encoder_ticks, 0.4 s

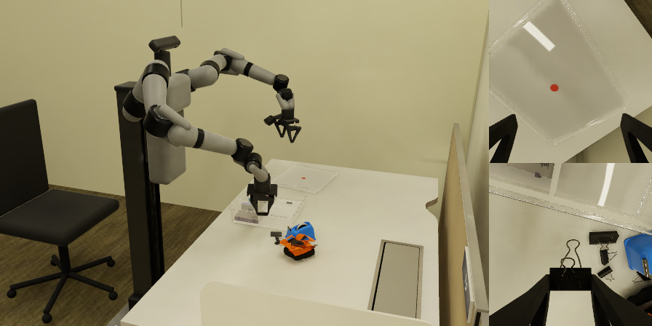R joints -52 50 -67 -99 -9 22 -63, 442 -155 101, -2 13 -99, 96 27 2, 35. L joints -18 97 -19 -110 -16 -41 -64, 362 413 196, 0 0 -100, -71 70 0, 89. Camera 943 -1638 850, -34 88 -34, 93 36 0
1456,2617,1285,917,1940,2295,1332,35,1840,3153,1837,801,1862,1582,1314,89

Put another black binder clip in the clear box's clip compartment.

1440,2585,1275,895,1944,2373,1318,28,1840,3153,1837,801,1862,1582,1314,89
